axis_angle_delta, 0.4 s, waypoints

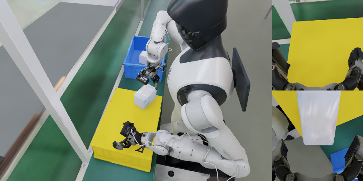R 242 -70 305, 11 21 -97, 88 -47 0, 119. L 353 246 215, 95 -13 -27, -14 -99 1, 120. Camera 176 645 1042, 13 -66 -74, -98 -19 0

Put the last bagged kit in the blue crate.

right position: 1.0 1.5 -7.5; rotation: 0.03 0.03 1.00 0.2; gripper: 12.0
